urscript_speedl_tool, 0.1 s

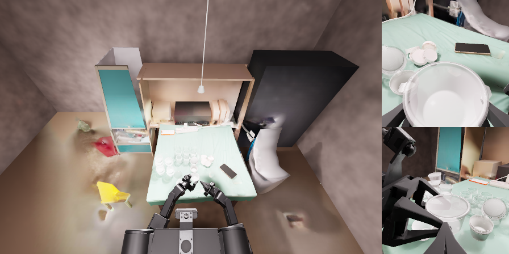R 100 1122 492, -75 -1 66, 66 0 75, 0. L 50 1148 531, 67 31 67, 72 -4 -70, 62. Camera 1305, 1 72 69, 100 -2 0

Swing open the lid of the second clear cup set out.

speedl(in_tool([-0.028, 0.006, 0.031, 0.00, 0.00, 0.00]), a=5) # right
rq_move(255) # right
speedl(in_tool([0.000, 0.000, 0.000, 0.00, 0.00, 0.00]), a=5) # left
rq_move(102) # left
